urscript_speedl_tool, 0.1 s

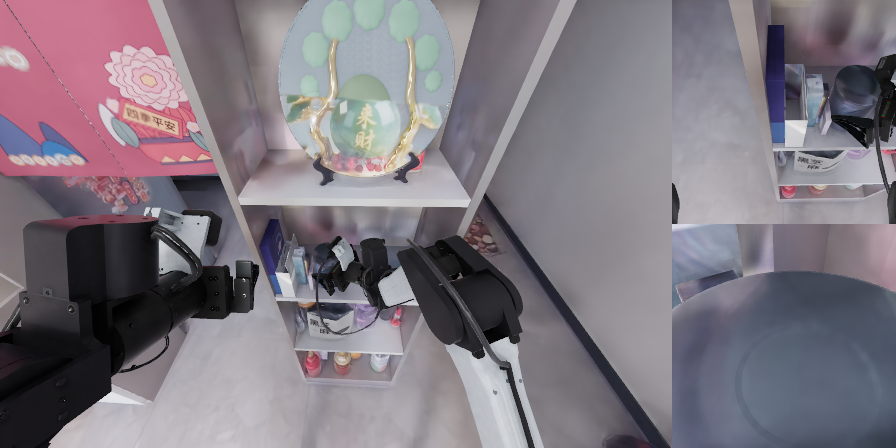R -45 558 437, -79 33 52, 55 -1 84, 97. L -186 298 226, 5 58 81, 100 0 -6, 97. Camera 630, -2 67 74, 100 3 0

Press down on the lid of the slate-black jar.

speedl(in_tool([-0.005, 0.023, -0.010, 0.00, 0.00, 0.00]), a=5) # right
rq_move(0) # right
speedl(in_tool([0.000, 0.000, 0.000, 0.00, 0.00, 0.00]), a=5) # left
rq_move(1) # left
